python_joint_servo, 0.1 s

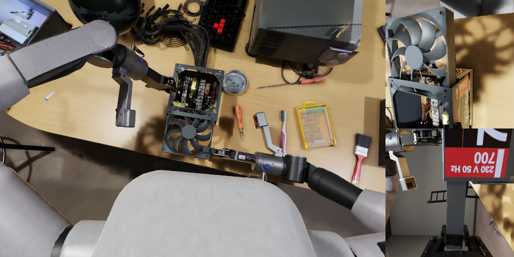R joints 1 62 -61 -106 106 21 41, 197 -13 104, 13 99 0, 0 0 -100, 25. L joints -96 52 118 -100 26 -44 -27, 372 104 121, -2 -49 -87, 10 87 -49, 12. Camera 120 25 834, 19 1 -98, 5 -100 0
right.servo_j([0.011, 1.077, -1.065, -1.844, 1.845, 0.362, 0.708])
right.gripper.move(0.025)
left.servo_j([-1.684, 0.911, 2.054, -1.745, 0.452, -0.767, -0.479])
left.gripper.move(0.012)

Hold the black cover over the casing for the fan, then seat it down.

right.servo_j([0.027, 1.070, -1.058, -1.830, 1.855, 0.378, 0.704])
right.gripper.move(0.000)
left.gripper.move(0.000)
